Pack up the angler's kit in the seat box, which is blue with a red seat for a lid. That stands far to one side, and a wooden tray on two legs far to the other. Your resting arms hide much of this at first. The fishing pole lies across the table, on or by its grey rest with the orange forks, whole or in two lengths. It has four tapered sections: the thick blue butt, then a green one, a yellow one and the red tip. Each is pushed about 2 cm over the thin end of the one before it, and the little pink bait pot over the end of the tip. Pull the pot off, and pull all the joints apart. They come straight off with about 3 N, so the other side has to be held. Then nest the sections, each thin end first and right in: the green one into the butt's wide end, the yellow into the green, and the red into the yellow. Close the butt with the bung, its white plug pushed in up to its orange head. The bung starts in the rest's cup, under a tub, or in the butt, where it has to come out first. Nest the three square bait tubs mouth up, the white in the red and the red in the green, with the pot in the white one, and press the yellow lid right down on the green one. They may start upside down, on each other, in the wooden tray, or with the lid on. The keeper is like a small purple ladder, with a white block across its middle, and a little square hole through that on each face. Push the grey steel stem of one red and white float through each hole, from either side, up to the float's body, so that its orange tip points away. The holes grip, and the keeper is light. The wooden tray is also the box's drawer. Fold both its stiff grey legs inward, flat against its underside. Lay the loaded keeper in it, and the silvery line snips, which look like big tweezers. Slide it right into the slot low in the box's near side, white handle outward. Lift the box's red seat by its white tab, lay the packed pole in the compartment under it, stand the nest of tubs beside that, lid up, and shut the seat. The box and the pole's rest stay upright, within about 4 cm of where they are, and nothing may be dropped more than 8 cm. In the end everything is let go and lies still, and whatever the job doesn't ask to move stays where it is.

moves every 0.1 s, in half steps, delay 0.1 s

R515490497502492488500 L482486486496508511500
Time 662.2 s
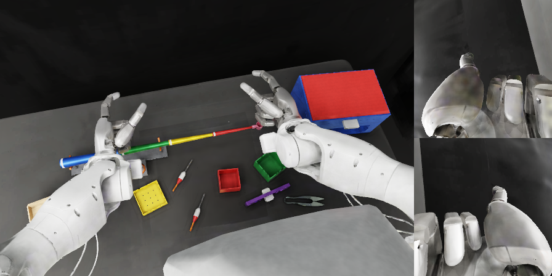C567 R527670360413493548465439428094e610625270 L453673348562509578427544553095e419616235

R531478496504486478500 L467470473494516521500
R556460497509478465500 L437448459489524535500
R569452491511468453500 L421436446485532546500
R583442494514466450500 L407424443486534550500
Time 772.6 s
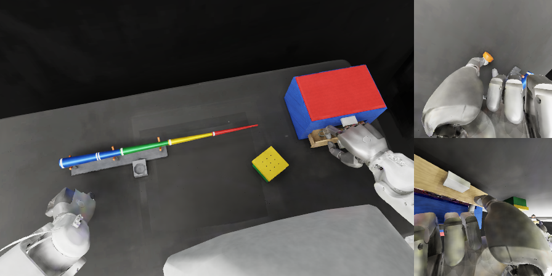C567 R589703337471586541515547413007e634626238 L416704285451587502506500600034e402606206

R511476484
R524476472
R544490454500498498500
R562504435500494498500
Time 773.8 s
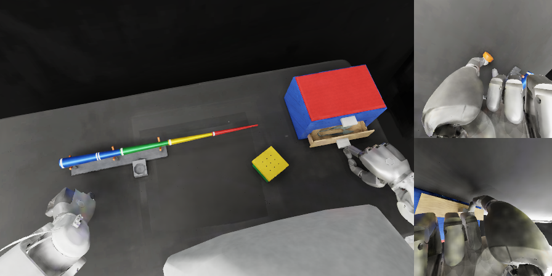C567 R604713327469585542518549415000e634628236 L416704285451587502506500600034e402606206

R497502518
R494502519
R498504510
R500504500
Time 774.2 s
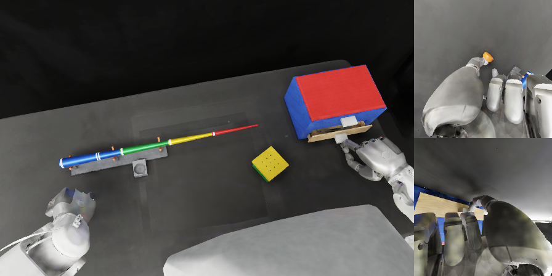C567 R603713331469585542518549415000e632629237 L416704285451587502506500600034e402606206

R501504496
R501504496
R503506496
R503506496
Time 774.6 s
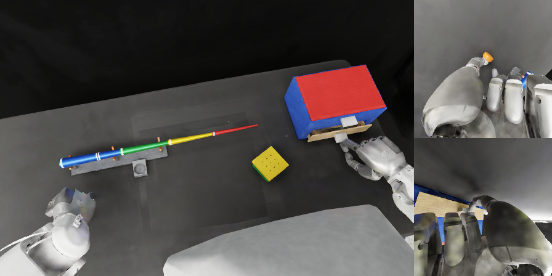C567 R603713331469585542518549415000e632630237 L416704285451587502506500600034e402606206

R500504498
hold
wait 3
R500500510
R498498522
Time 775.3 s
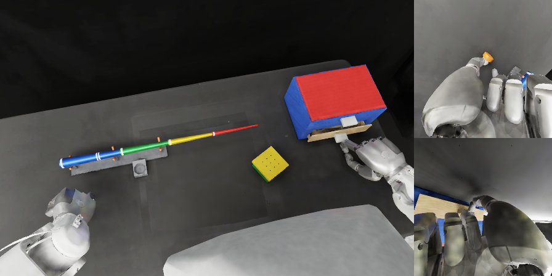C567 R603714331470586542518548414000e632630238 L416704285451587502506500600034e402606206

R496498522
R497498518
R498500510
R497500504
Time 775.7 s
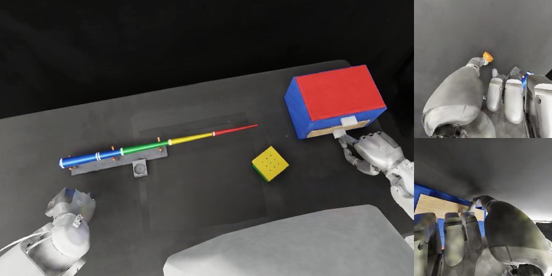C567 R603714335470586541518548414000e630631239 L416704285451587502506500600034e402606206

hold
hold
R501486484500502500514 L522492514499498494500
R502472468502502502508 L541484530500496488500
R481446474506504509528 L568472550502494478500
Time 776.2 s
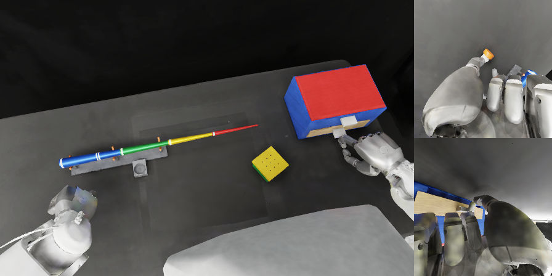C567 R602711332469585542517548414005e632629238 L419703288454589502504500600034e403606208

R452422484511508516525 L590466562502492470500
R444412495518514522538 L599464568502492468500
R443412501521520527528 L600462571502492468500
R482448517526528534524 L604468571502492468500
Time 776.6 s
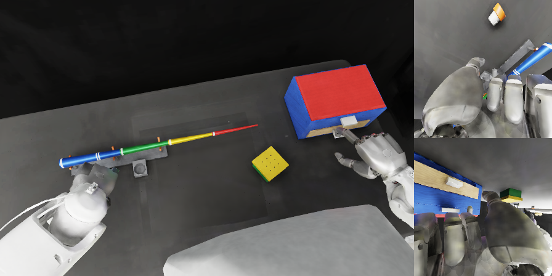C567 R592694330462575554503559419049e637622234 L438696301474597501498498600034e406610215

R524482531531536539514 L604476571502492468500
R558496536526536534507 L606488572505492466496e541526561
R586500539520532524500 L610496575505492466500e549528563
R573500531513522515500e457562471 L607504576503492466500
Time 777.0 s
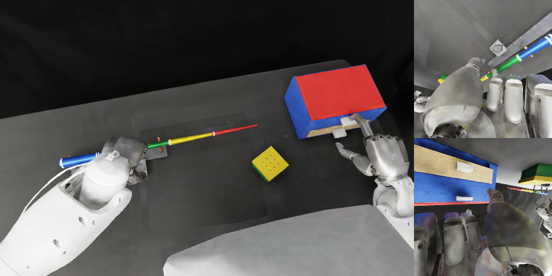C567 R603688339464549579466572440068e632632231 L463692319502600503489497599033e416617229

R547510511506514509500 L610512575503492466500
R521504506503506505500 L609518570502492468500
R506498503 L605516566502492468500
Re481522482 L582510549503496474500
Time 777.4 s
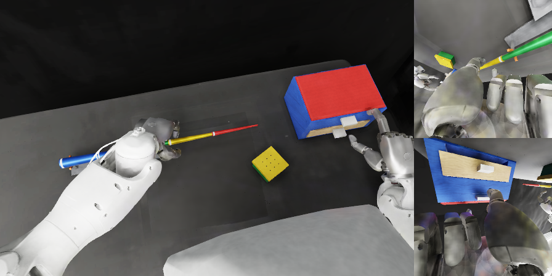C567 R608690340466546582459572443068e627638228 L482694333523597505483499599033e428623239

Re476528477 L559508534502498482500
R499506496 L529504518500498492500
L512500502
R496506497
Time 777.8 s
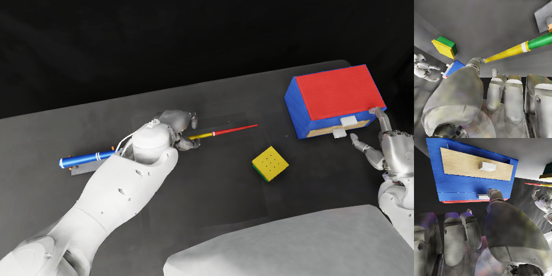C567 R609689340467546582459572444068e625641226 L492696339533594507481500598033e437627244

R498504498
R496504497
hold
hold
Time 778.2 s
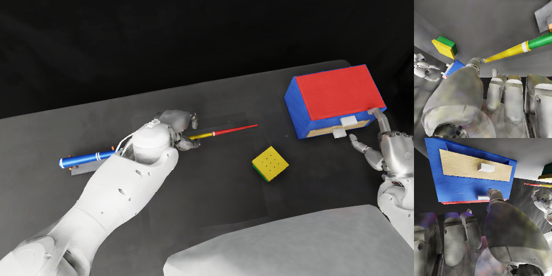C567 R609689340467546582459572444068e625641226 L492696339534594507481500598033e437627244

hold
hold
R495502517
R491504537
R487498544
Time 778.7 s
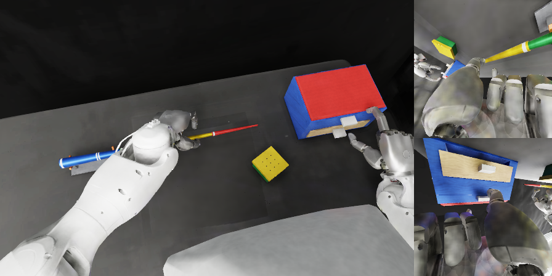C567 R608690343467546582459571443068e623642227 L492696339534594507481500598033e437627244

R485496544e460526525
R489482524502502502493e476518499
R489470504502502502493
R492456498500502498485
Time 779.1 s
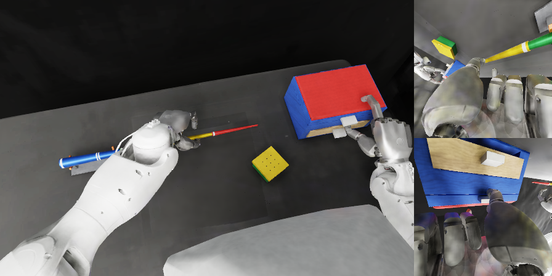C567 R605688349467545583458572444065e619646230 L492696339534594507481500598033e437627244

R490444500498502498487
R484438509500508490474
R478436516502512482479e514490493
R480436529494510480484e520478510
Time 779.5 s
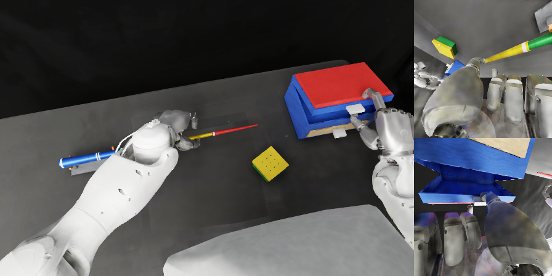C567 R601673351475547584461575446026e625641228 L492696339534594507481500598033e437627244

R482442539483506480493
R488440549476500479500
R490444551467496479500e532444557
R491448555464496485500e521444569
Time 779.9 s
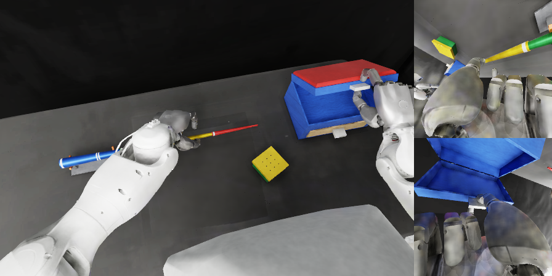C567 R598664359483563575470570435019e628636233 L492696339534594507481500598033e437627244

R492450560464494487500
R490460563462496497500
R489464565462500507500
R486470571463506503500
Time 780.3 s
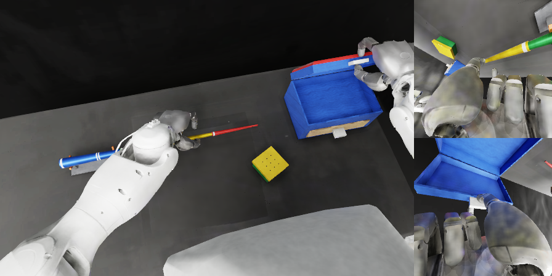C567 R596655372485584553477549416019e627628249 L492696339534594507481500598033e437627244

R483476574464508495500
R483484568468504496500e438448598
R484490560472502497500e438434588
R488492553476500497500
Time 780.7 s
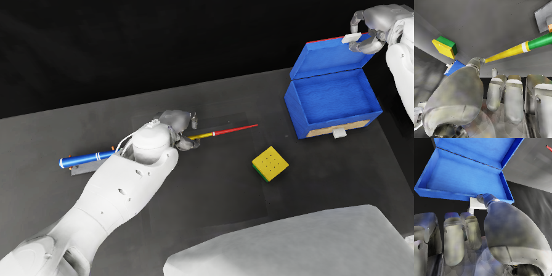C567 R593652386489595530474526407019e613621269 L492696339534594507481500598033e437627244

R487494546480498498500
R485494524490498500522
R482492500500500502522
R495502495500502500510e513494496
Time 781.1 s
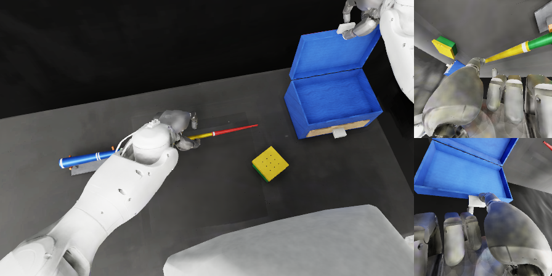C567 R591652393489598519475515404032e602611281 L492696339534594507481500598033e437627244

Re508490500
R504494503
hold
hold
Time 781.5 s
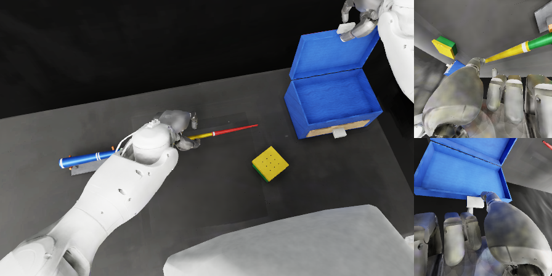C567 R590652393490598518474515405037e604611280 L492696339534594507481500598033e437627244

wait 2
R502476500
R502452500
R471448482499494504500
R441458460497488506500
R422484440495484507495
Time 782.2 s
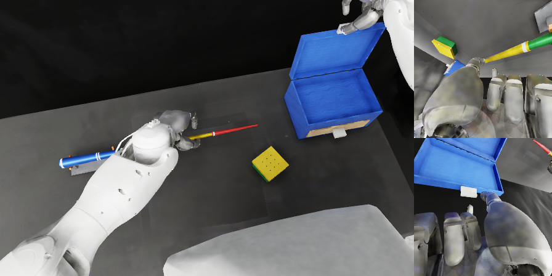C567 R584642389487598517478514403037e607611278 L492696339534594507481500598033e437627244

R408500431494480509495
R406514429492480509495e527516479
R406518431492482509500e522510482
R413534436495482507500
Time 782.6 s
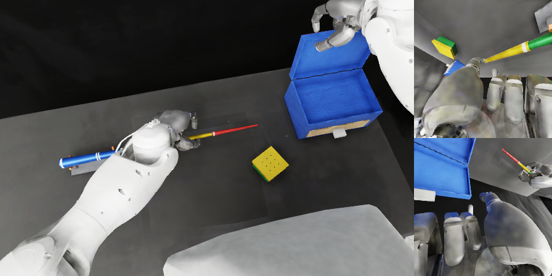C567 R563643374478597510492508401031e612616274 L492696339534594507481500598033e437627244

R415556436495482507500
R423578444495486507500
R430592450497486506500
R436596453497486506500
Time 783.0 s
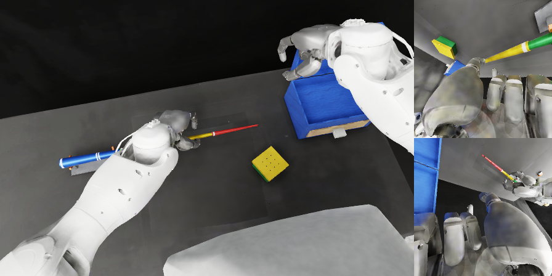C567 R548656363473596504502505400031e612621271 L492696339534594507481500598033e437627244

R436598455495488505500
R437598455495488505500e483524495
R436598453496486507500e480522496
R441590458497488506500
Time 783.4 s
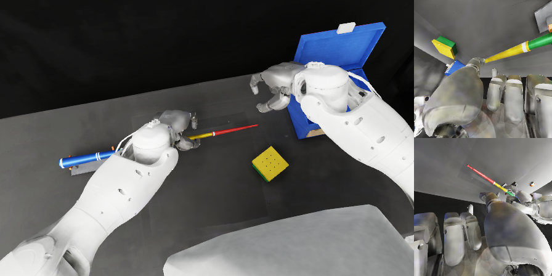C567 R532680352468595498513502401031e607629269 L492696339534594507481500598033e437627244

R441590458495488505500
R453568468497490506500
R466548475499494504500
R482522486
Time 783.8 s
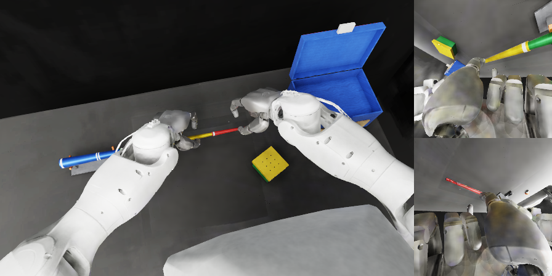C567 R523694346466594494519501402031e602633268 L492696339534594507481500598033e437627244

R495506495
hold
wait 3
R498520502498498500500 L497520504
R493538503 L495540505500498500500
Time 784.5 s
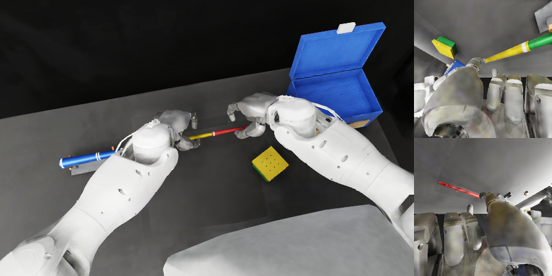C567 R522698345466594493520500402031e600635268 L491697340534594507480500598033e438627244

R491532502 L500534502
R496524501 L502524500
R498514500500500500470 L502512500502500500469
R498502498500498500470 L502504500502500500469
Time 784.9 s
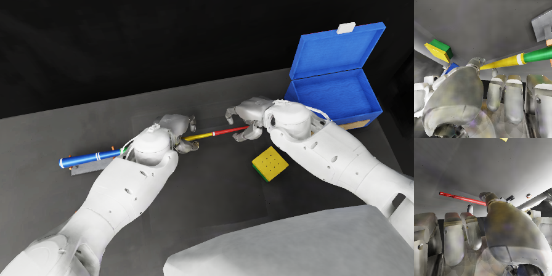C567 R521703345466594493521500402018e597636268 L491703340534594507480500598021e441629244

L500500500500500500493
L500500502500500500493
L500500502500500500493
hold
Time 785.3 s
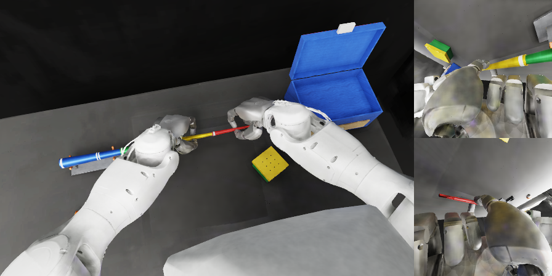C567 R521703345466594493521500402005e597636268 L492703340534594507480500598010e441629244

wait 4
R512500502
R524500505
R531502508
R533502509
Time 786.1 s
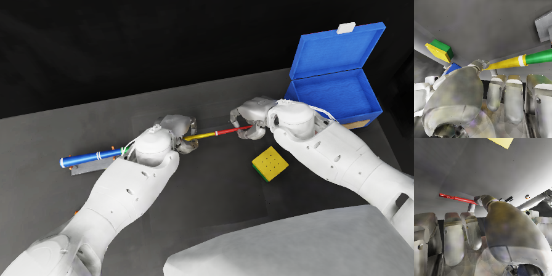C567 R525703346466594492522500402005e599635268 L492703340534594507480500598010e441629244

R531500508
R529500508
R517500505
R507500505
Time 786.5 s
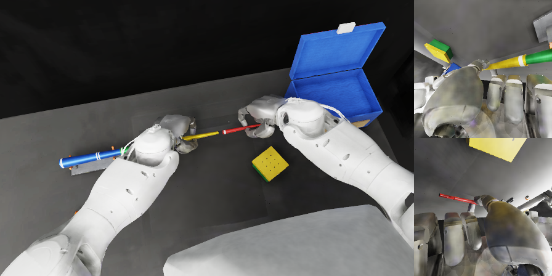C567 R529703347466594492522500402005e601635268 L491703340534594507480500598010e441629244

R502500502
R502500502
R504500503
R504502503
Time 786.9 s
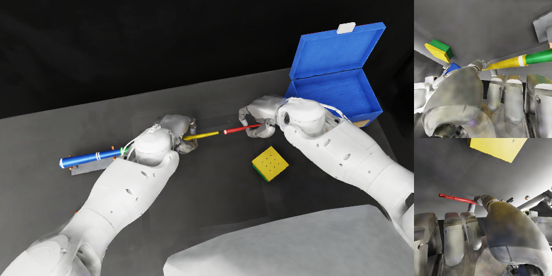C567 R530703347466594492522500402005e601634267 L491703340534594507480500598010e441629244

hold
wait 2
R498480498 L500500500500500500524
R497458495 L500500500500500500524
R479468459 L498480498500500500516
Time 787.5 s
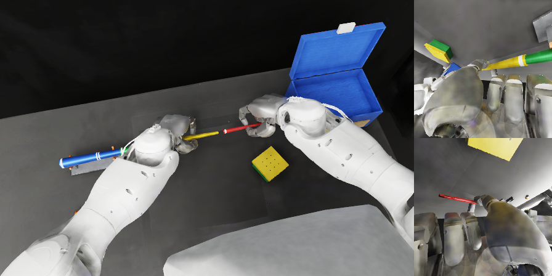C567 R529699346466594493522500402005e603635266 L491703340534594507480500598027e440628244

R460484423500502498498 L496460497
R452502401 L459454492499500506500
R450508401 L427454486498500510500
R449516398 L402468481497498514500
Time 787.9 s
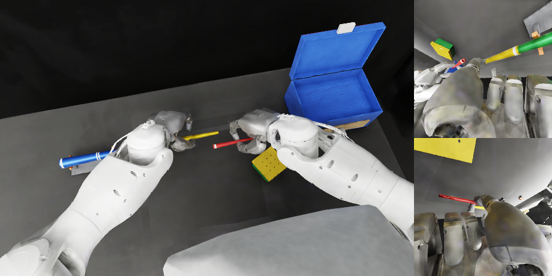C567 R519697328467594493521500402005e608637261 L484694338530595507481499598029e432625241

R450522401498500500498 L394482477497498516500
R448530400e492522478 L396504478497498514505
R448538402 L402522479495500513505
R453536415498502500498 L430522482496500509500e478482489
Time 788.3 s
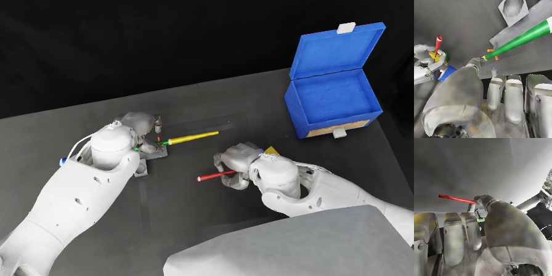C567 R508704306467594493520500402005e607642255 L462694333520598504480500598033e423620236

R458536422 L455516489499500506500e485484495
R475540452 L478506496
R490546480 L494502499
R497534495e486520477
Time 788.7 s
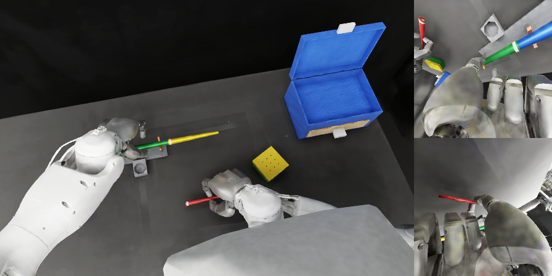C567 R503711296467594492519499402005e603647251 L456696332517598504480500598033e420618235

R498524498e489518475
R499514496500498500525
R498502500500500500525
R500500500500500500514
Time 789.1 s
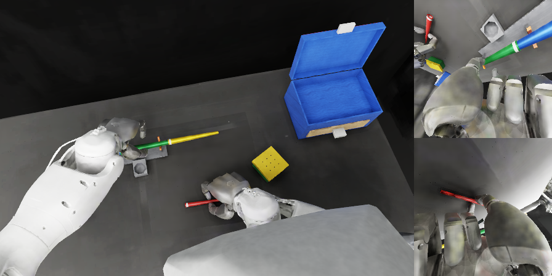C567 R503715296467594492520499402016e601649249 L456696332517598504480500598033e420618235

hold
hold
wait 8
R500478500
R500456500
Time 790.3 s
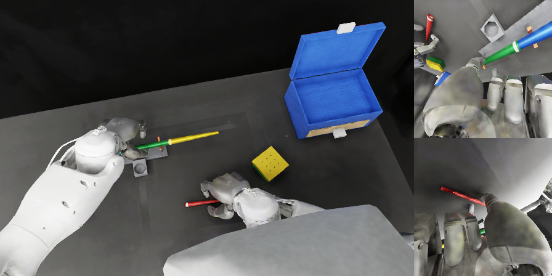C567 R502714295467594492520499402024e601649249 L456696332517598504480500598033e420618235

R497440528500500498500
R492430551501500494500
R485426575504500493500e468496528
R480430590504500491500e454496536
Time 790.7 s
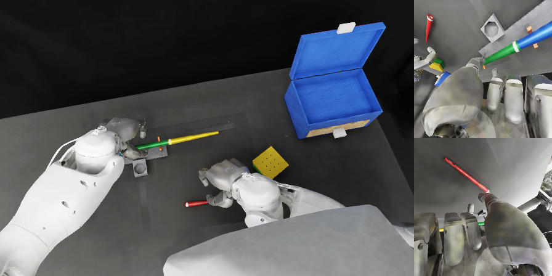C567 R501701303470595493520499402024e600647253 L456696332517598504480500598033e420618235

R477452597502500490500
R474464609502498490500
R475488605504498491505
R476510603504500491505
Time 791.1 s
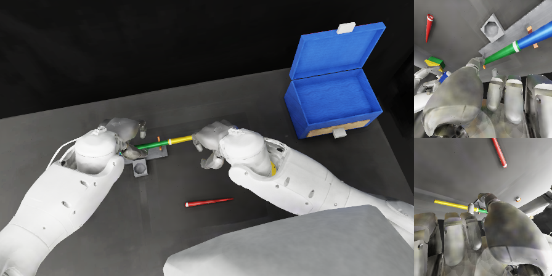C567 R497693328479598495521499402026e587642264 L456696332517598504480500598033e420618235

R481514576504500493500
R484506552
R493504525
R495498505
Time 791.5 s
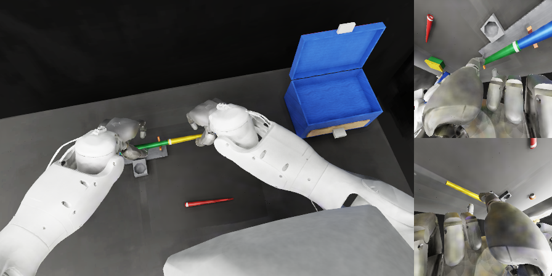C567 R494696339482598496521500402028e578638270 L456696332517598504480500598033e420618235

hold
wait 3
R500520500500500498500 L500520502
R498540500 L501540506
R496536499 L504536503
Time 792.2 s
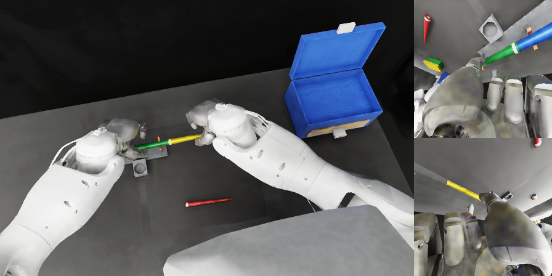C567 R494700340483598497521500402028e576638271 L456700333517598504480499598033e422619236

R496526497 L504526501
R498512498500500498471 L500514500500500500465
R500504498500500498471 L500504498500500500465
R500500500498500500495 L498500500500500500488
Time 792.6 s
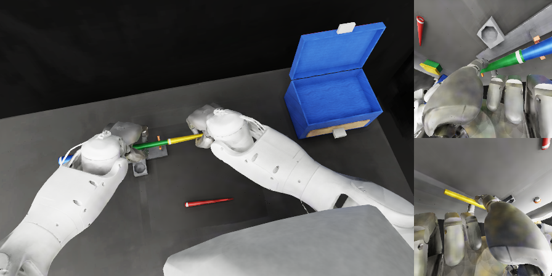C567 R494703340483599497521500402009e574639270 L457703333517598504480500598015e424621237

R500500500498500500495 L498500502500500500488
R500500500500500500495 L500500500500500500488
hold
hold
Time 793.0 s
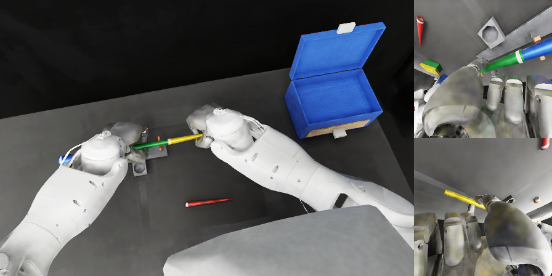C567 R494703340483599496521500402009e574638270 L457703333517598504480500598015e424621237

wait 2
R512500502
R524500505
R531502508
R535502509 L496502501
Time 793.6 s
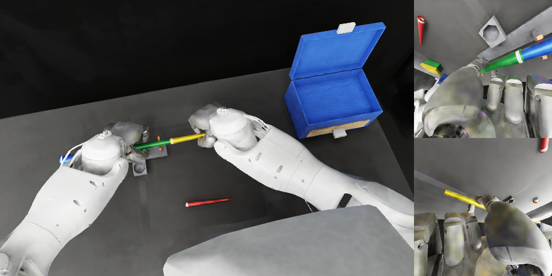C567 R496703340483598496521500402009e576639270 L457703333518598504480500598015e424621237

R529500506
R527500505
R514500501
hold
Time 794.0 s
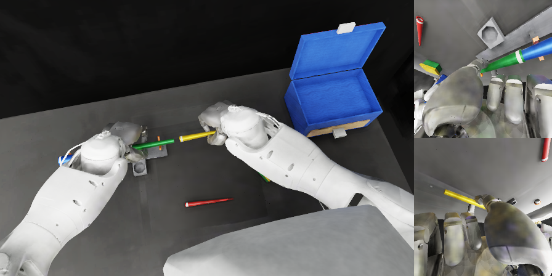C567 R502703342483599497521500402009e581638270 L456703333517598504480500598015e424621237

hold
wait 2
R500480498 L500500500500500500524
R499458496 L500500500500500500524
R498454461 L498480500500500500517
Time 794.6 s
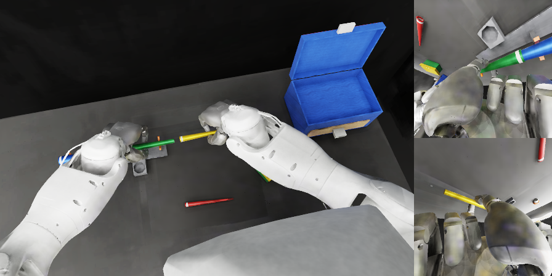C567 R502700341483599496521500402009e583639269 L456703333517598504480500598024e424621237

R497454424500498502494 L496460499
R499508410 L457458492
R499554412500500502494 L424460483
R499572424 L400468478500498500505
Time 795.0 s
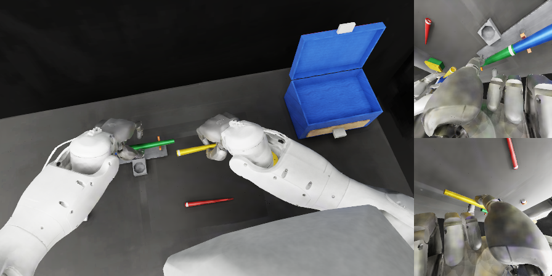C567 R501697326482598496522500402009e590642264 L451696331518598504481500598034e419617234

R499574441 L392476479500498500505
R498562467 L390490476500498502505
R498552487 L392500477
R498534498 L398514478
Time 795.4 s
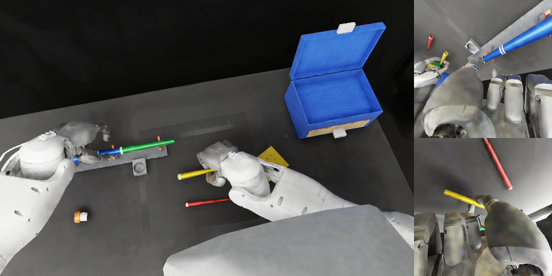C567 R501711316482598496521500402009e591647258 L429692327517598504480500598039e412612228

R498524500 L406522480
R498512500500500502525 L432520483
R498502500500498502525 L456512487
R500500500500498500515 L479506494
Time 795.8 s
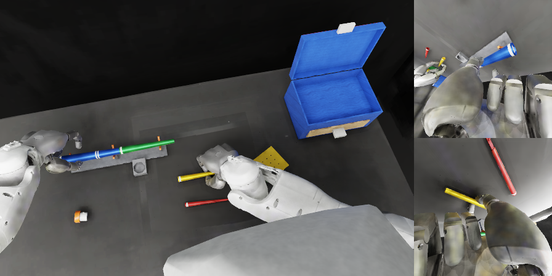C567 R501715315481598496522500402019e589648258 L411696323517598504480499598040e411612226

L494502499
hold
hold
hold
